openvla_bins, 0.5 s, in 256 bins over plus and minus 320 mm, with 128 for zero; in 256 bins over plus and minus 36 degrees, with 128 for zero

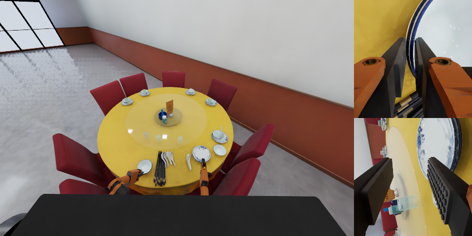R 196 336 857, 17 -39 91, -7 91 40, 35. L -275 431 877, 14 30 94, 25 -93 26, 8. Base. Camera 958, 1 -73 -68

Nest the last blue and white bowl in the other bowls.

128 128 128 128 128 128 128 128 127 125 126 127 127 2 128 128 128
